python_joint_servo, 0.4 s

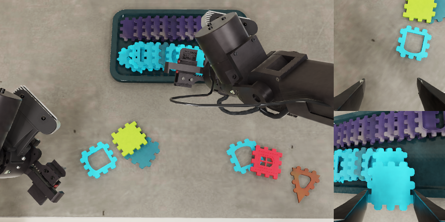R joints 41 97 54 -10 8 42, 331 -47 53, 51 27 -82, 1 -95 -31, 52. L joints -24 51 31 -47 7 19, 167 201 68, 26 -26 -93, -70 -71 0, 61. Camera -9 12 701, 37 0 -93, 0 -100 0
right.servo_j([0.723, 1.693, 0.951, -0.178, 0.139, 0.739])
right.gripper.move(0.052)
left.servo_j([-0.423, 0.893, 0.544, -0.828, 0.124, 0.328])
left.gripper.move(0.061)

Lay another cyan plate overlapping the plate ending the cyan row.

right.servo_j([0.638, 1.809, 1.026, -0.139, 0.056, 0.686])
right.gripper.move(0.041)
left.servo_j([-0.504, 1.005, 0.511, -0.619, 0.150, 0.357])
left.gripper.move(0.023)
